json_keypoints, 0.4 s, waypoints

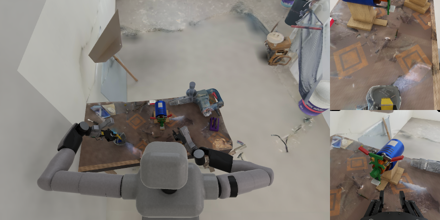R 388 -47 191, 80 47 -37, 51 -86 0, 30. L 379 380 123, 19 -52 -84, -94 -34 0, 21. Camera -120 -3 1292, 52 3 -85, 1 -100 -3
{"right": {"points": [291.9, -103.7, 236.0, 375.2, -25.7, 191.2, 400.7, -68.9, 191.5]}, "left": {"points": [355.9, 441.9, 223.6, 359.7, 373.1, 123.2, 398.1, 387.1, 123.4]}}

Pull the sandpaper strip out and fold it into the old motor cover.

{"right": {"points": [292.0, -103.9, 236.0, 375.2, -25.7, 191.2, 400.7, -69.0, 191.4]}, "left": {"points": [366.7, 412.9, 189.8, 371.4, 359.9, 81.3, 398.6, 369.9, 81.5]}}
